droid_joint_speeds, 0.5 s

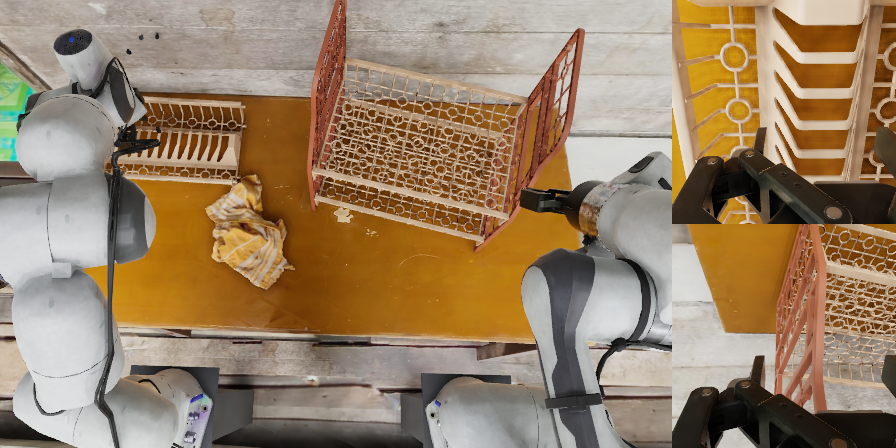R joints -3 -63 -9 -159 -4 127 -8, 353 -391 399, 50 -1 -87, 1 100 0, 88. L joints -17 31 30 -110 -18 136 112, 614 457 82, -2 4 -100, 100 -1 -2, 82. Camera 54 -43 1131, 31 1 -95, 3 -100 -1

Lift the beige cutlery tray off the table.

[0.00, 0.00, 0.00, 0.00, 0.00, 0.00, 0.00, 0.00, 0.02, 0.03, -0.03, 0.01, -0.02, 0.03, 0.01, 0.55]
